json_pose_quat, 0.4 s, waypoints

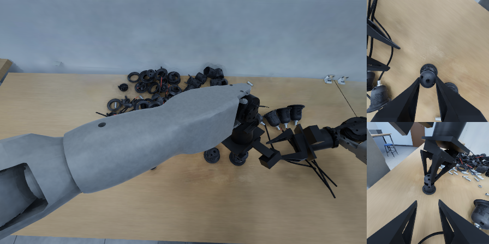R 405 -140 67, -21 90 -37, 97 23 0, 46. L 392 -46 65, -24 -30 -92, -67 74 -6, 35. Base. Head 0 62. Camera 247 121 573, 42 4 -91, 8 -100 -1
{"right": {"position": [0.405, -0.140, 0.067], "rotation": [0.439, -0.515, -0.649, -0.347], "gripper": 0.046}, "left": {"position": [0.392, -0.046, 0.065], "rotation": [0.169, 0.344, -0.918, 0.099], "gripper": 0.035}, "base": [0.000, 0.000, 0.000], "head": [0.000, 1.089]}

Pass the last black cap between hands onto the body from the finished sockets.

{"right": {"rotation": [0.439, -0.515, -0.649, -0.348], "gripper": 0.045}, "left": {"position": [0.387, -0.048, 0.059], "rotation": [0.168, 0.343, -0.919, 0.098], "gripper": 0.022}, "head": [0.000, 1.090]}
